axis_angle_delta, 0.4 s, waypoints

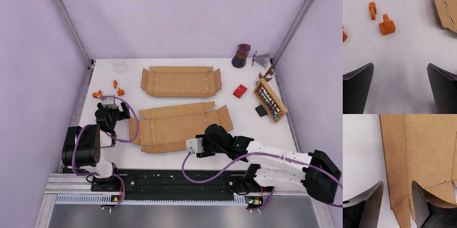R 165 -97 64, 31 58 -75, 91 5 42, 43. L 372 317 71, 98 -6 -21, -5 -100 9, 85. Camera -179 25 966, 49 2 -87, 1 -100 -2

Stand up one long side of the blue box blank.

right position: -0.5 2.1 0.3; rotation: 0.59 -0.22 0.77 7.6; gripper: 4.3
left position: 0.0 0.0 0.0
